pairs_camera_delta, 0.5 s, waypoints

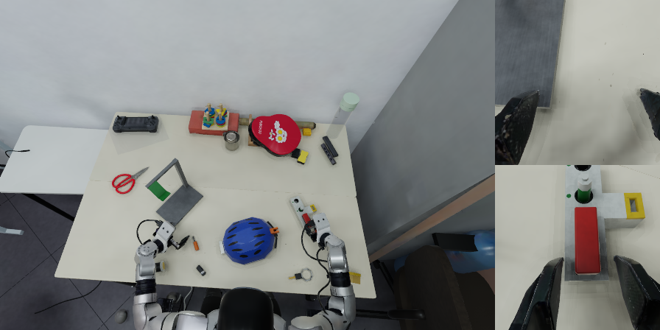R 253 240 1034, -27 -23 94, 93 -31 19, 42. L -271 260 1027, 47 -26 84, 80 54 -28, 83. Camera 1061, 2 -49 -87

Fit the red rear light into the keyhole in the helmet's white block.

R: position x=-4 y=-1 z=+9 rotation rx=+0.0 ry=-0.2 rz=+0.3 grip=-35
